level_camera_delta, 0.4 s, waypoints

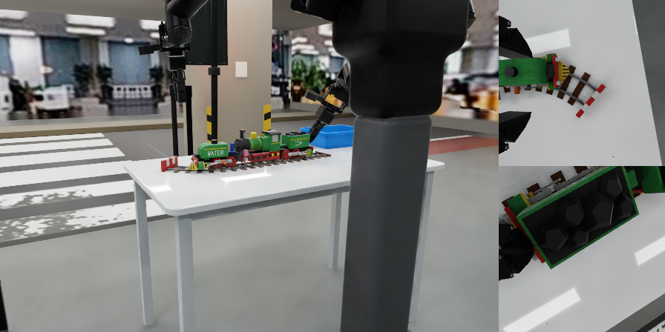R 262 262 1623, -47 85 24, 1 -27 96, 0. L -255 77 1363, 4 100 5, -31 -4 95, 59. Camera 344, 0 23 97, 100 0 0

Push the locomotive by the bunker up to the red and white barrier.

R496499498499499501500 L500500500500500500500
